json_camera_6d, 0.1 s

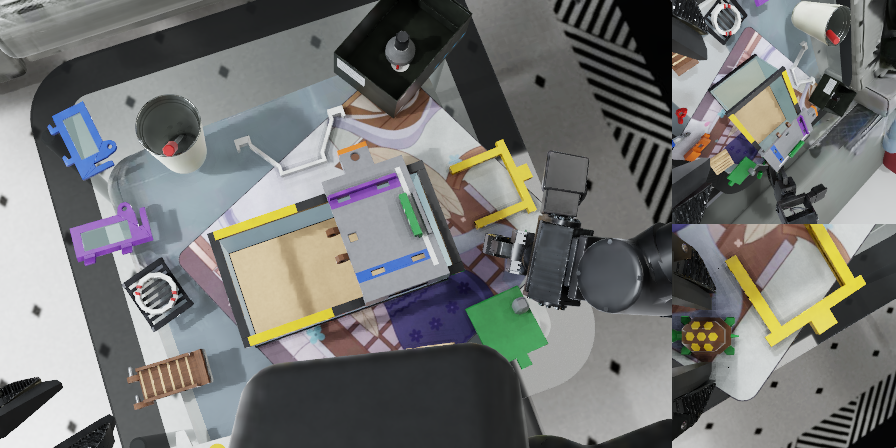R 266 34 1178, 7 -5 100, 98 18 -6, 48. L -259 182 890, 63 -46 63, 78 28 -57, 82. Camera 1174, 0 -21 -98
{"right": {"position": [0.266, 0.034, 1.178], "rotation": [0.175, -0.983, -0.056, 0.982, 0.178, -0.057], "gripper": 0.048}, "left": {"position": [-0.259, 0.182, 0.890], "rotation": [-0.082, -0.845, -0.529, 0.776, 0.279, -0.565], "gripper": 0.082}}

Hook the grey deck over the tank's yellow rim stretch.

{"right": {"position": [0.265, 0.035, 1.173], "rotation": [0.174, -0.983, -0.055, 0.983, 0.177, -0.058], "gripper": 0.048}, "left": {"position": [-0.259, 0.182, 0.890], "rotation": [-0.082, -0.844, -0.529, 0.776, 0.279, -0.565], "gripper": 0.082}}
